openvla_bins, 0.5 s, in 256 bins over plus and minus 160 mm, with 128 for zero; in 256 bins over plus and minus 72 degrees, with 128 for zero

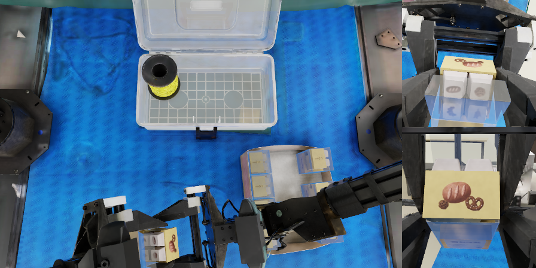R -76 169 431, -98 10 -18, -13 -97 19, 50. L -57 159 396, 67 5 75, 21 95 -24, 42. Camera 678, 0 -20 -98

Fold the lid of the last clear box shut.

128 128 128 128 128 128 162 127 129 128 128 128 128 230
